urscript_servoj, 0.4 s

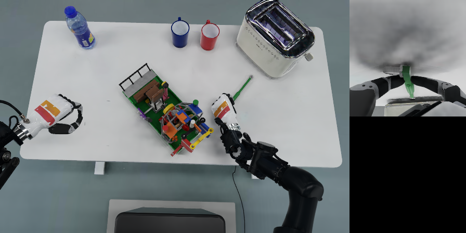R joints 66 -16 -27 60 -123 -6 -35, 538 -207 6, 51 -39 -77, 65 75 6, 7, tips -8 117 202, -9 149 204, -16 119 145, -37 123 145, -55 128 144. L joints -23 68 -56 -88 87 -10 -27, 402 286 223, -1 -55 -83, 91 -36 22, 0, tips -17 137 179, -10 163 178, 1 134 131, 21 141 129, 39 150 128. Camera 182 -12 1023, 29 1 -96, 4 -100 0
servoj([1.1504, -0.2782, -0.4758, 1.0553, -2.1445, -0.0971, -0.6161]) # right
rq_move(237) # right
set_thumb([-0.008, 0.117, 0.202]) # right
set_index([-0.009, 0.149, 0.204]) # right
set_middle([-0.016, 0.119, 0.145]) # right
set_ring([-0.037, 0.123, 0.145]) # right
set_little([-0.055, 0.128, 0.144]) # right
servoj([-0.4089, 1.1833, -0.9736, -1.5386, 1.5257, -0.1773, -0.4780]) # left
rq_move(255) # left
set_thumb([-0.017, 0.137, 0.179]) # left
set_index([-0.010, 0.163, 0.178]) # left
set_middle([0.001, 0.134, 0.131]) # left
set_ring([0.021, 0.141, 0.129]) # left
set_little([0.039, 0.150, 0.128]) # left

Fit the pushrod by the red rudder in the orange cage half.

servoj([1.1994, -0.3770, -0.3864, 1.2045, -2.1871, -0.0002, -0.6009]) # right
rq_move(255) # right
set_thumb([-0.017, 0.136, 0.179]) # left
